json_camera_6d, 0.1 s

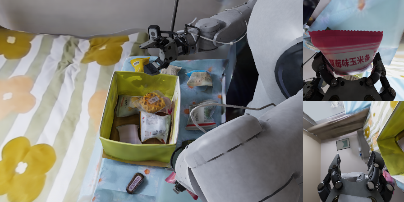R -26 -131 923, -90 36 -25, 13 76 64, 87. L 110 222 890, 1 27 96, -56 80 -22, 117. Camera 923, 0 -63 -77
{"right": {"position": [-0.026, -0.131, 0.923], "rotation": [-0.420, -0.540, 0.729, 0.131, 0.759, 0.638], "gripper": 0.087}, "left": {"position": [0.110, 0.222, 0.890], "rotation": [0.826, 0.540, -0.161, -0.564, 0.797, -0.218], "gripper": 0.117}}

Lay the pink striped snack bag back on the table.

{"right": {"position": [-0.030, -0.117, 0.904], "rotation": [-0.506, -0.612, 0.607, 0.020, 0.696, 0.718], "gripper": 0.086}, "left": {"position": [0.097, 0.213, 0.875], "rotation": [0.890, 0.454, -0.044, -0.455, 0.877, -0.156], "gripper": 0.114}}
